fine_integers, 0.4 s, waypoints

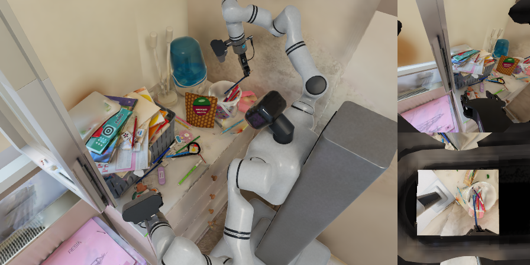R 292 -265 277, -19 -26 -95, 79 -61 1, 5. L 237 414 234, 74 -32 -60, -40 -92 -1, 66. Camera -132 602 1049, 39 -49 -78, -78 -62 0
29207,-26492,27723,26568,12993,-4257,539,23667,41390,23432,26050,-5490,13073,6560

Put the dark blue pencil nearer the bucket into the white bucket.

33625,-30458,27104,24033,16307,-4339,0,23667,41390,23432,26050,-5490,13073,6560
